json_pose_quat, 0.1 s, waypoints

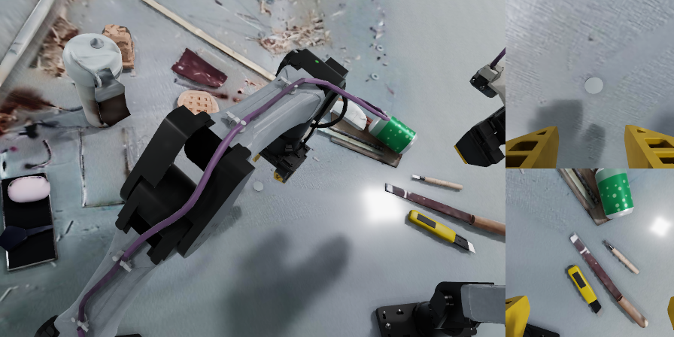R 261 -336 263, 31 -3 -95, 47 -86 18, 92. L 297 -16 89, 1 -2 -100, -72 -69 1, 41. Camera -26 197 697, 44 -26 -86, -12 -97 23
{"right": {"position": [0.261, -0.336, 0.263], "rotation": [0.056, 0.954, 0.255, 0.149], "gripper": 0.092}, "left": {"position": [0.297, -0.016, 0.089], "rotation": [0.007, 0.920, -0.391, 0.006], "gripper": 0.041}}

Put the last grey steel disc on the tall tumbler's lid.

{"right": {"rotation": [0.057, 0.953, 0.258, 0.149], "gripper": 0.093}, "left": {"position": [0.292, -0.017, 0.066], "rotation": [-0.003, 0.912, -0.410, -0.005], "gripper": 0.042}}
